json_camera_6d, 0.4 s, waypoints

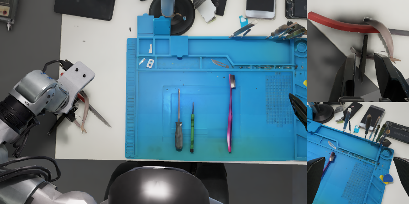R 302 -23 660, -30 -69 66, 93 -36 4, 82. L -196 5 830, 1 12 99, 78 62 -8, 23. Camera 865, -3 -8 -100
{"right": {"position": [0.302, -0.023, 0.660], "rotation": [-0.209, -0.631, -0.747, 0.932, -0.360, 0.044], "gripper": 0.082}, "left": {"position": [-0.196, 0.005, 0.830], "rotation": [0.627, -0.774, 0.086, 0.779, 0.622, -0.080], "gripper": 0.023}}

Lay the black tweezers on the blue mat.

{"right": {"position": [0.302, -0.023, 0.660], "rotation": [-0.209, -0.631, -0.747, 0.932, -0.360, 0.043], "gripper": 0.082}, "left": {"position": [-0.194, 0.007, 0.853], "rotation": [0.648, -0.757, 0.084, 0.762, 0.643, -0.082], "gripper": 0.022}}
